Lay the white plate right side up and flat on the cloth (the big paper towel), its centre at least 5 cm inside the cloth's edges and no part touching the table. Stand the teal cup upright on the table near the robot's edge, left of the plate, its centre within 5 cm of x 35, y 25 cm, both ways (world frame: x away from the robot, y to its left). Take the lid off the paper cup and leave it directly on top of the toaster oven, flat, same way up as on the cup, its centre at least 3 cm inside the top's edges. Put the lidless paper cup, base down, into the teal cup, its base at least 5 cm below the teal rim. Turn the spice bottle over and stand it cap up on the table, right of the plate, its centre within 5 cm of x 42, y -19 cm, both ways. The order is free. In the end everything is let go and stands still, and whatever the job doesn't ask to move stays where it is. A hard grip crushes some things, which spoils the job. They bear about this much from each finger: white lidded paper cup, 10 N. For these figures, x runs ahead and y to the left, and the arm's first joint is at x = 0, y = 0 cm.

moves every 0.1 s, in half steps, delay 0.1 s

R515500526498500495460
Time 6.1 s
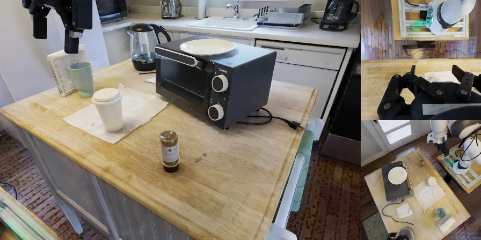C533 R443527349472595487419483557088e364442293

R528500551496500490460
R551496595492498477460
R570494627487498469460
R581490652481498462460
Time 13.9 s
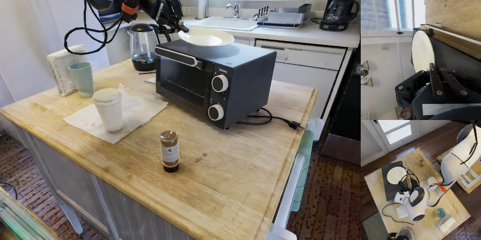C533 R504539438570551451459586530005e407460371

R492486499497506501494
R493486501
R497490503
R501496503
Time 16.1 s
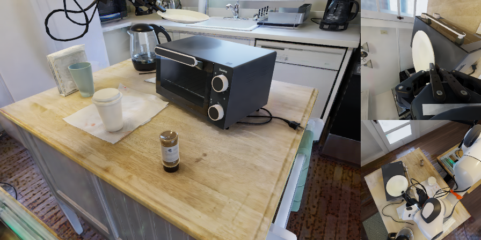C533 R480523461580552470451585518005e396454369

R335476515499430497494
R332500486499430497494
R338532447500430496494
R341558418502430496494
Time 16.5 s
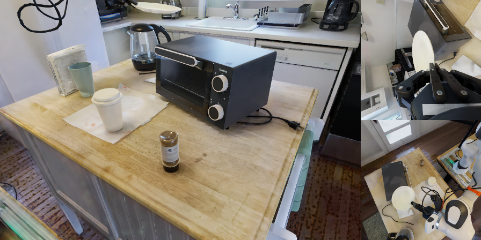C533 R455522467585552497448585500005e388445357

R358584390503434497494
R370602371504438500494
R387616361504448500494
R399624359504456500494
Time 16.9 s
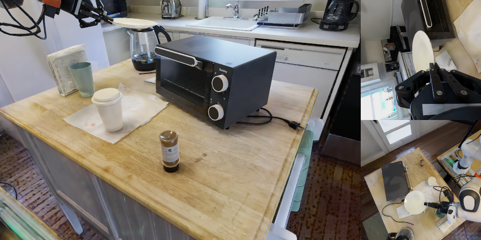C533 R438534458583551520451586486005e382439344

R413632366504472500494
R424638377506482500494
R436648395506490502494
R447656410506492502494
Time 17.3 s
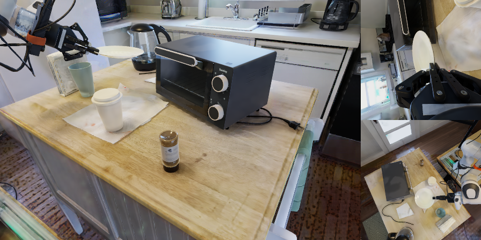C533 R425558438580551531453586479005e380438340

R464658435506496500494
R476660455506498500494
R483636478
R486614492
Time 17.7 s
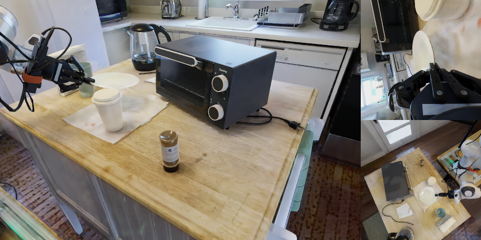C533 R422581429580551532453586479005e382443352

R487580505
R487556510506496500494
R488530508506496500494
R490512504506496500494
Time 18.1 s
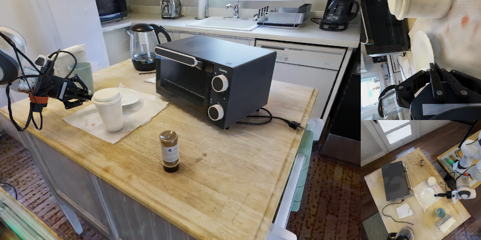C533 R422591429580551532453586479005e384448364

R489502500506498502521
R490496498506498502521
R485502494506498502520
R481514490506496502510
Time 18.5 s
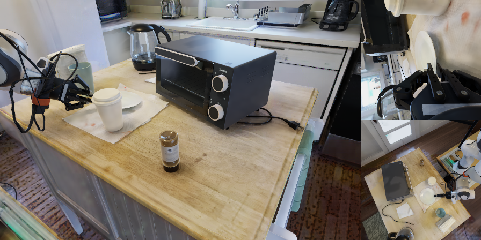C533 R422592430580551532454586479026e384450366

R472516484
R465516479
R461514475
R458508471
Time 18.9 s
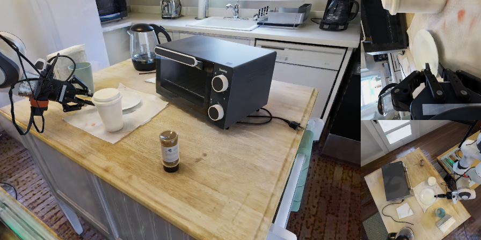C533 R419594430580550534454587480026e383450367

R456504466
R454500461
R464500463
R475500466
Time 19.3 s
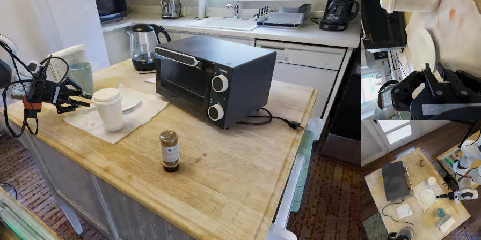C533 R413594429579549536455587480026e382451367

R486500470
R493500471498504504500
R493500471498504504500
R492500473
